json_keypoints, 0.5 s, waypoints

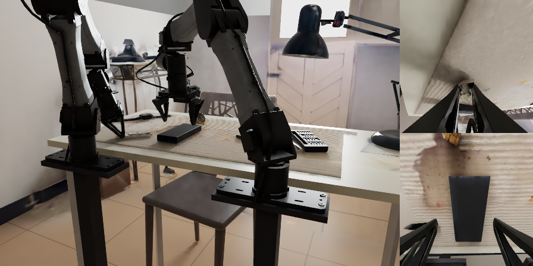R 289 116 58, 8 2 -100, -3 -100 -2, 98. L 197 270 21, 20 -28 -94, 81 58 0, 25. Camera -556 -332 279, 88 39 -27, 41 -91 0
{"right": {"points": [279.8, 114.2, 178.0, 290.9, 175.0, 59.5, 287.7, 57.4, 57.2]}, "left": {"points": [172.8, 303.1, 133.5, 215.4, 282.9, 20.9, 178.5, 256.4, 20.8]}}

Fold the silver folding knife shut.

{"right": {"points": [278.8, 112.8, 176.6, 288.8, 172.6, 57.4, 285.8, 54.5, 56.5]}, "left": {"points": [172.3, 303.1, 133.0, 220.4, 286.8, 20.3, 172.2, 252.2, 20.4]}}
